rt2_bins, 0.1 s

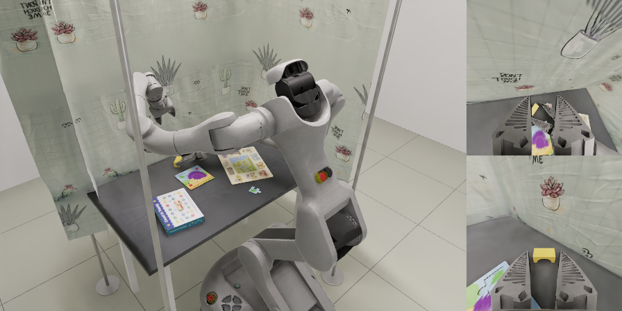R 669 22 32, 65 55 -52, 65 -76 0, 77. L 696 63 274, 46 -42 -78, -23 -91 35, 64. Base. Camera -673 810 1103, 63 -54 -56, -65 -76 0

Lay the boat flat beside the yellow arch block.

0 128 129 137 128 127 128 89 128 128 128 128 128 128 116 128 128 128
